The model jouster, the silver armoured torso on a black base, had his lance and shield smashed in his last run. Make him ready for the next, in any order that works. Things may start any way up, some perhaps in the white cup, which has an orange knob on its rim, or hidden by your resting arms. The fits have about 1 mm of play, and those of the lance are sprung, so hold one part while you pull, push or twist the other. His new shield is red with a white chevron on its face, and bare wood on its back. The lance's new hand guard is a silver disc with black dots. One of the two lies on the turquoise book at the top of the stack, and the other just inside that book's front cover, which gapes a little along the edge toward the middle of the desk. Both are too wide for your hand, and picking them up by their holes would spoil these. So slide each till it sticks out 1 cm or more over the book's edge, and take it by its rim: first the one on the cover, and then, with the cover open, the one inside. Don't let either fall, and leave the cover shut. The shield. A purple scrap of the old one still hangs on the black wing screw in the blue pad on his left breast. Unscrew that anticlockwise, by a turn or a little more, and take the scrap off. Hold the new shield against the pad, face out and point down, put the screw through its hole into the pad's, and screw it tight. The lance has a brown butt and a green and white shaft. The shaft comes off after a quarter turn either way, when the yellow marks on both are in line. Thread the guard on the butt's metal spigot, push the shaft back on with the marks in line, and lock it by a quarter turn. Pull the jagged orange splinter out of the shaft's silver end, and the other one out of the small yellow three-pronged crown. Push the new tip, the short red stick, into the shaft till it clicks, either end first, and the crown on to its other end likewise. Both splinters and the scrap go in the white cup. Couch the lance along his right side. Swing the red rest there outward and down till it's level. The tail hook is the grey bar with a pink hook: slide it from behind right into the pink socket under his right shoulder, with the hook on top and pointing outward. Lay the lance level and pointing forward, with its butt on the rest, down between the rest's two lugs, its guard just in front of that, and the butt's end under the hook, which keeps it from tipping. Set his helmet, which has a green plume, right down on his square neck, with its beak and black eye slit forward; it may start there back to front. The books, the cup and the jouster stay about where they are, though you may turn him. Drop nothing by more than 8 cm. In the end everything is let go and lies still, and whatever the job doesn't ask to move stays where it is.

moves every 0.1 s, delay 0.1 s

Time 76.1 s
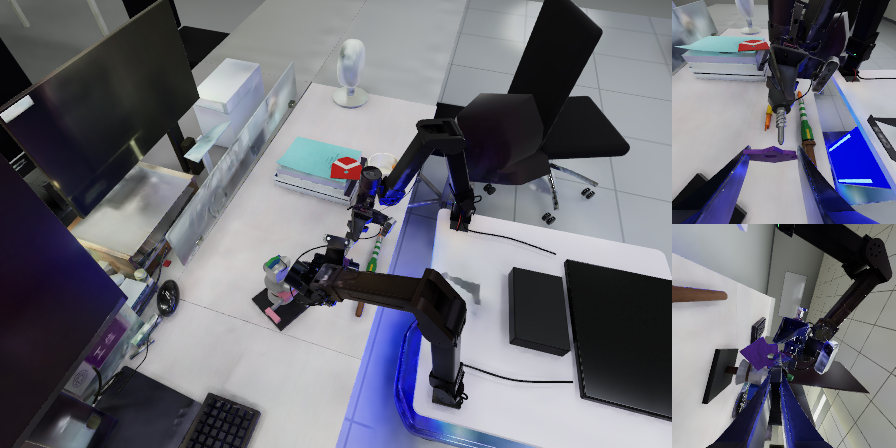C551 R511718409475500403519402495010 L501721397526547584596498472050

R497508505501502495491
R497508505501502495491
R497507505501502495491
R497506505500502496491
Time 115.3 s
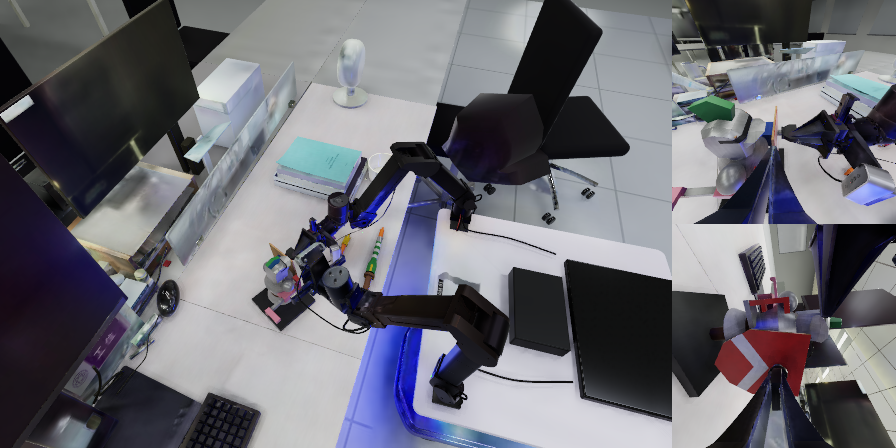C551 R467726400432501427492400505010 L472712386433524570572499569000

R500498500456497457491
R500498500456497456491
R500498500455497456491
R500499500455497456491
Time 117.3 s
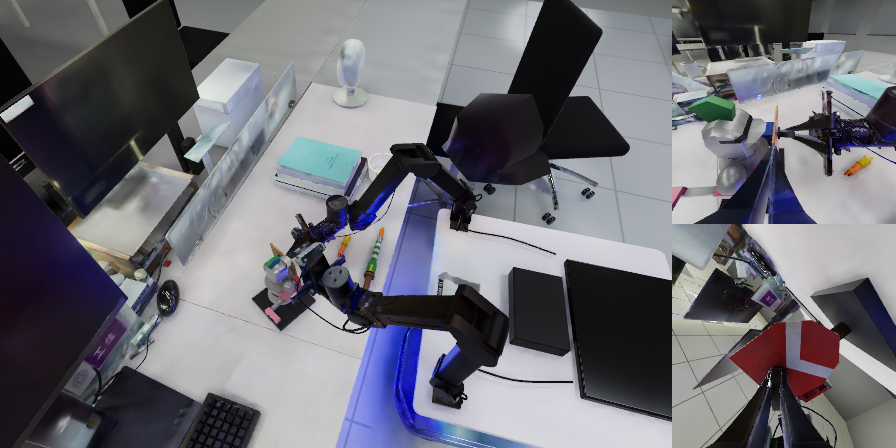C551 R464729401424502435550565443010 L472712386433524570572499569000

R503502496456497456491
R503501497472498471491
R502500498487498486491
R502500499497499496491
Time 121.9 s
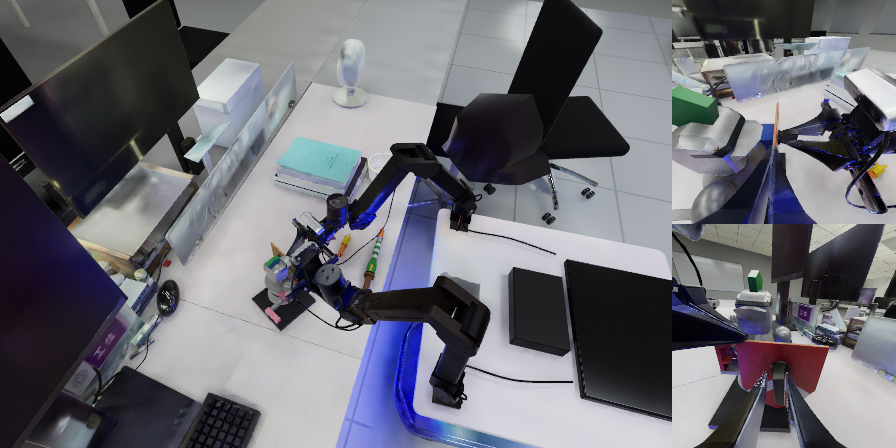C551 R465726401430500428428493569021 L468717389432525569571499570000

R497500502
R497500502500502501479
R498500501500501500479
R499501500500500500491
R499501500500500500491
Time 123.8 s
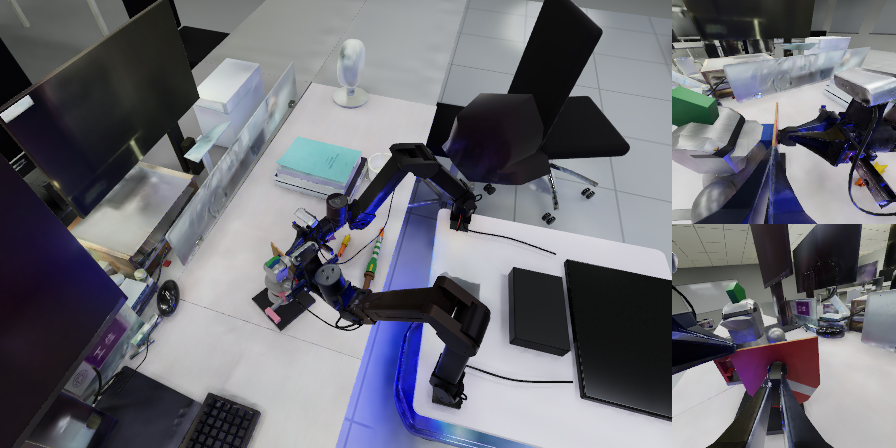C551 R464726401429498429430521569010 L468717389432525569571499570000

R500500500500500500491
R500500500500500500491
hold
hold
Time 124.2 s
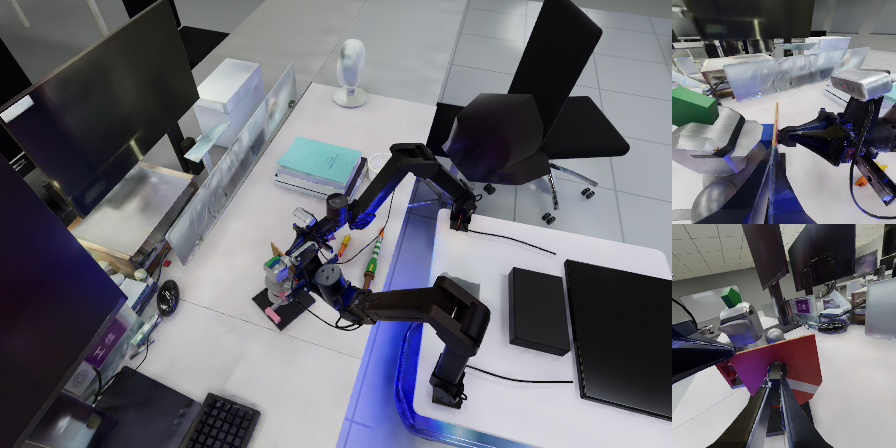C551 R464726401429498429432527568010 L468717389432525569571499570000

hold
R500500500499500499520
R500500500499500499520
R500500500500500500515
hold
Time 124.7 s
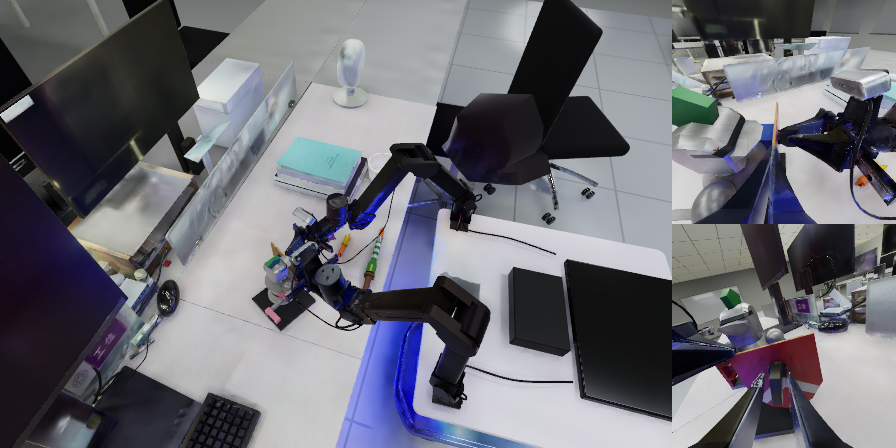C551 R464726401429498429432529567027 L468717389432525569571499570000

hold
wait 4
R508500507 L505494495
R515501515 L510487490
R521500520500501496500 L516480484
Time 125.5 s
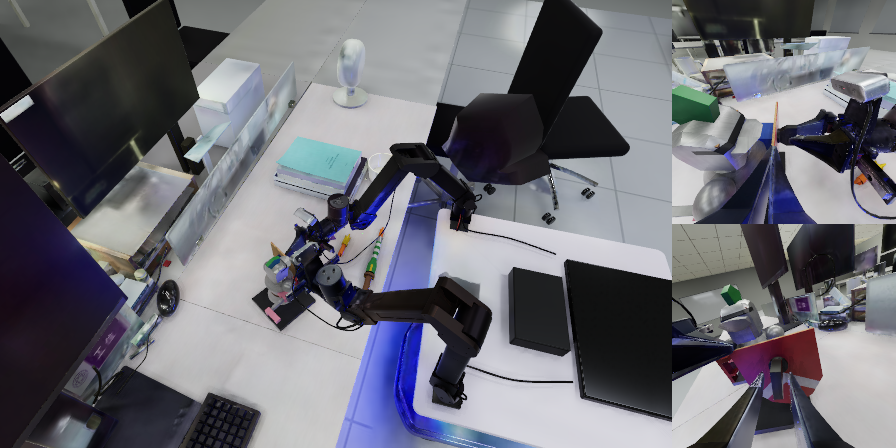C551 R466728402429499429432530567028 L469716389432525569571499570000

R521497523501502493500 L520478480500500500500
R518502521503505483500 L518486484500494494500
R515511520504507474500 L514493490500489488500
R513516521506510468500 L506505496499480482500
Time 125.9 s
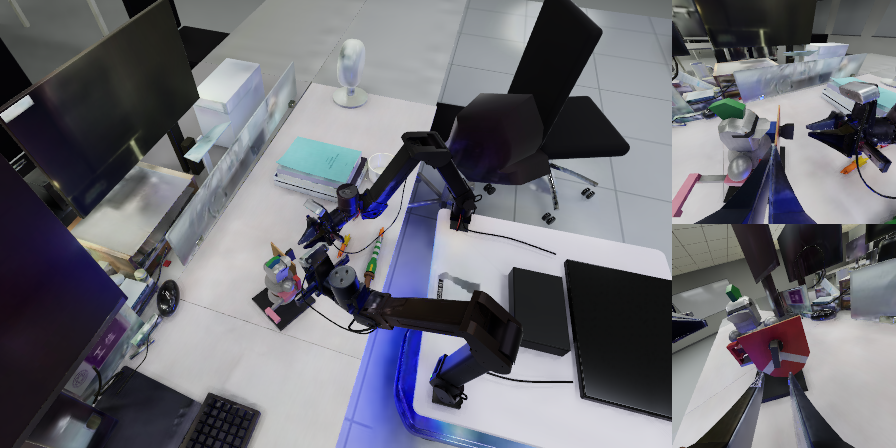C551 R472727410427507432437534570028 L475709383431524568570498572000

R513520522507511466500 L501509500499475479500
R514521523508512465500 L499512501498471479500
R514520523509512466500 L498515499497469481500
R516520523510511466535 L499515499495467486500
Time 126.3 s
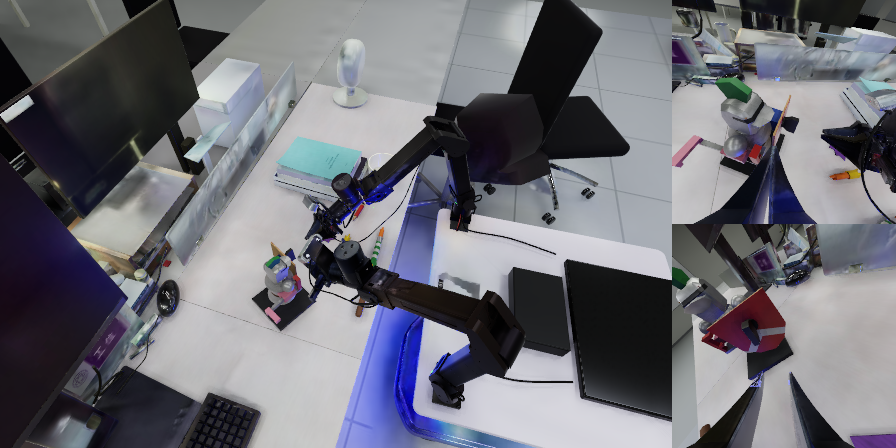C551 R477732418429545446467547582028 L476711384422545543541485590000

R518520524511511466535 L499515498494465490500
R520519524512511467532 L500513498493466496500
R521521524512511467514 L500511496492468501500
R523522525513511466506 L500508495492474505500
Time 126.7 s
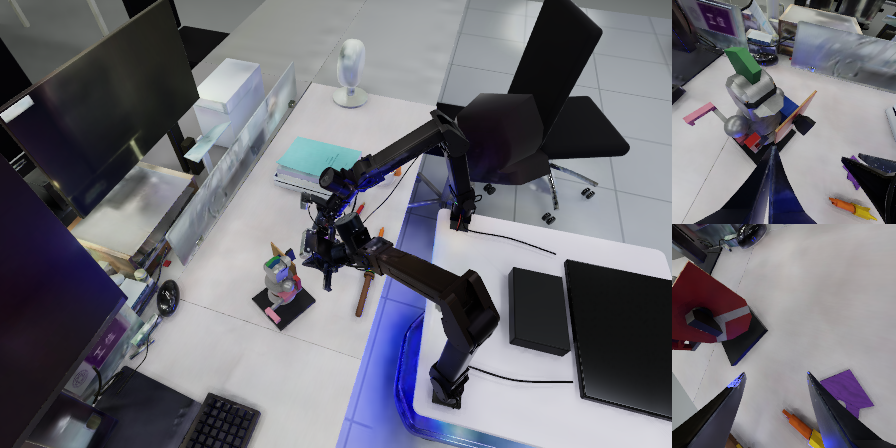C551 R481737426445575463496542591068 L476716386417555507502490599000

R524520526514510466500 L500506495493478507500
R525518525515509467500 L500502495495484506500
R525517524515508469500 L500500496496489505500
R524514520513506474500 L500497495497494503500
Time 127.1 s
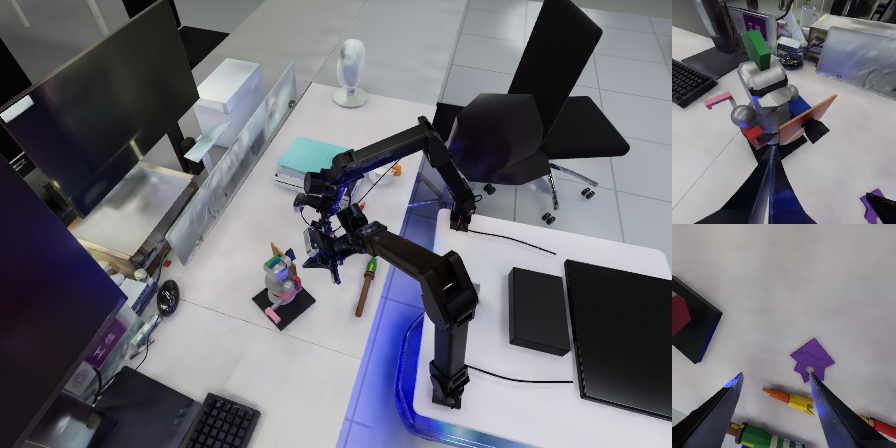C551 R485742435474595483520523595071 L476719387415550483479496598000

R521510518511505478500 L500497496498497502500
R517506513507504484500 L500497496
R514504510505503488500 L500496497
R511501506503502493500 L500496497
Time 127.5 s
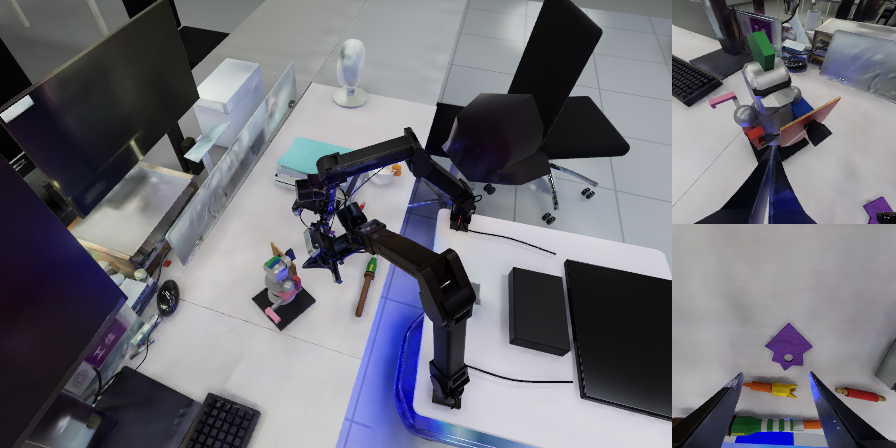C551 R490745440495600495528506596071 L476720387415548481476497597000

R508501503502501495500 L500497497
R507500502501501497500 L500497497
R506500501 L500496497
R506500502 L500496497
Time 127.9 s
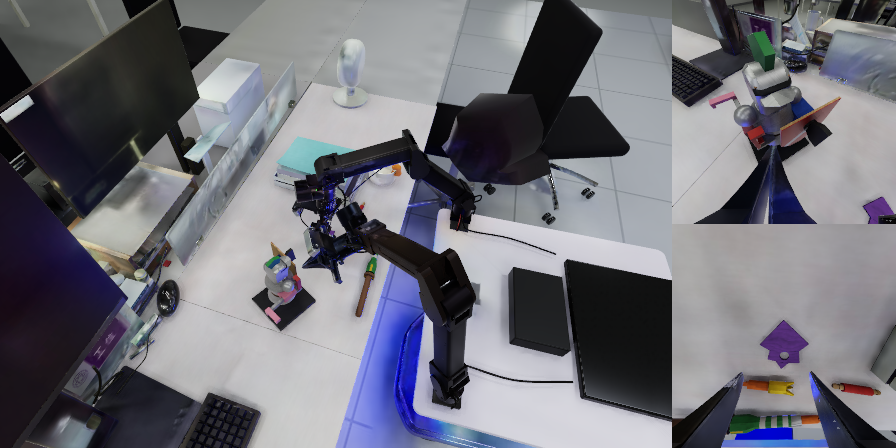C551 R491746441498600496529504596071 L476720387415548481476497597000

R505499502 L500497497
R505499501 L500497497
R506499501 L500497497
R506499501 L500496497
R505499501 L500496497
R505499502 L500498497
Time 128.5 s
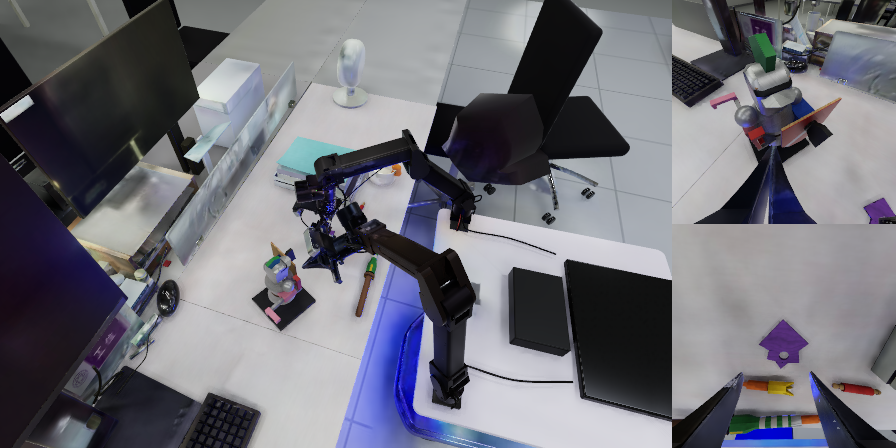C551 R491746441498600497529504596071 L476719386414548480476497597000

R505499502 L500498498
R505499501 L501498498
R505499501 L500498498
R505499501 L500498498
R506499501 L500498498
R505499502 L500498498
R505499502 L500498498
R505499501 L501498498
R504499501
R504499501
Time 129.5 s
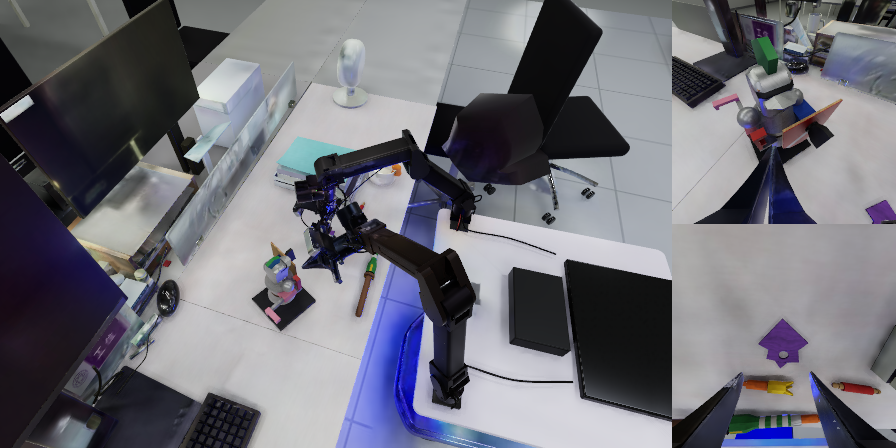C551 R491746441499600497529504596071 L476719386414547479475498597000

R504499501
R504499501
R504499501
R504499501
R503499501
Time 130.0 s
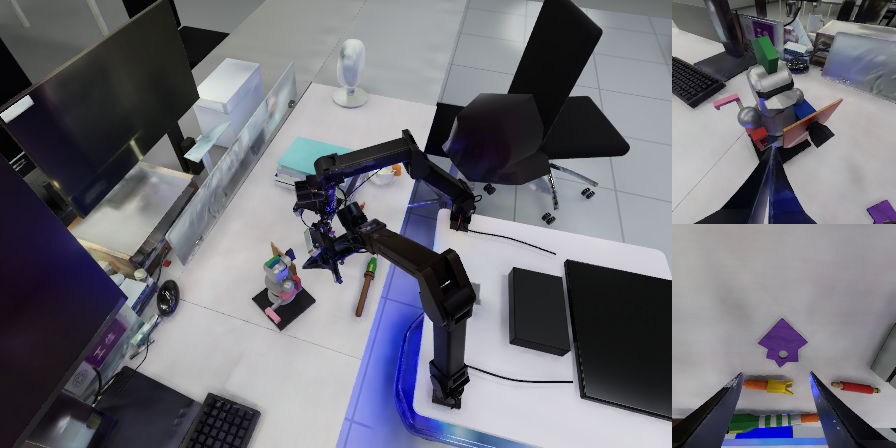C551 R491746441499600497529503596071 L476719386414547479475498597000

R502499501
hold
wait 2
R501508501 L493504499
R502517502501499499500 L486507498
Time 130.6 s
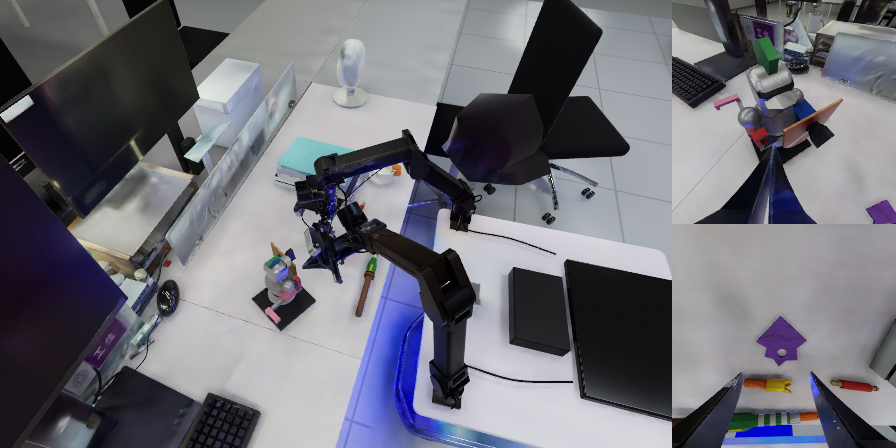C551 R492746441500600497529503596071 L476719386414547479475498597000

R500520502 L483510497
R498519502 L484514498
R498518501 L491511497
R497517501 L497508495
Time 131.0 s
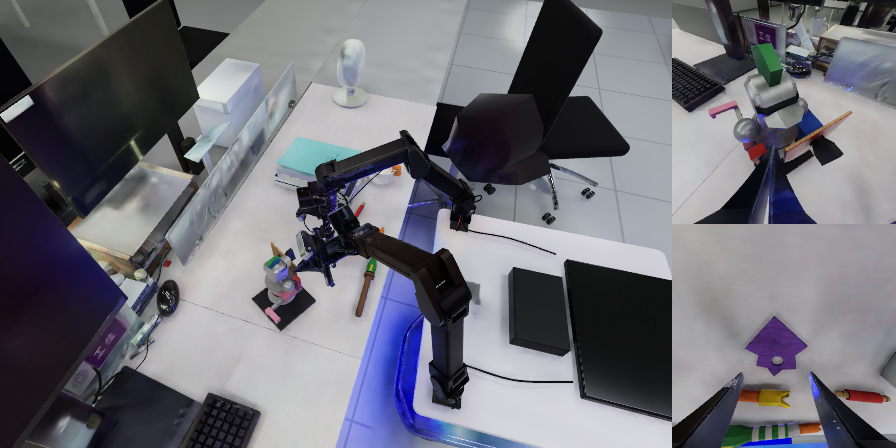C551 R494753442502600498530501596071 L470720384414546478473497596000

R497513500 L505504491499501498500
R497510500 L509499488
R497506500 L512501484
R498504500 L512504482
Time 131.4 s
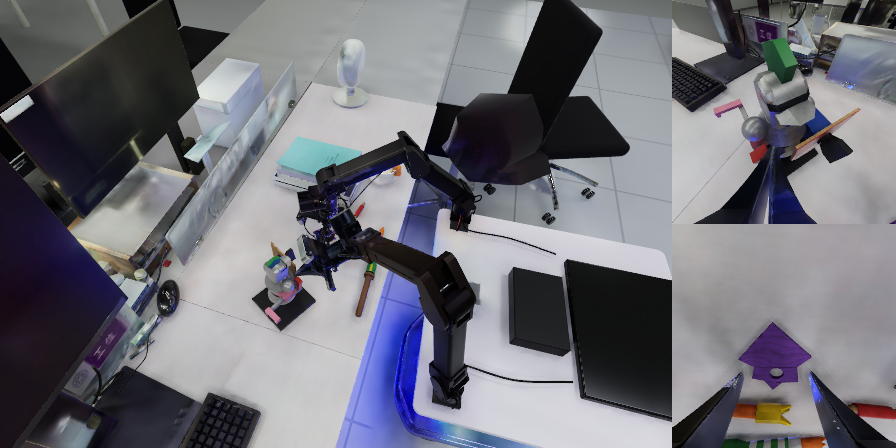C551 R493757442501600498530502596071 L472720381414547479475497597000

R499503500500500500460 L512508484
R499503500500500499460 L512511485
R499503500500499499460 L510514488
R499503500500499499460 L509516491
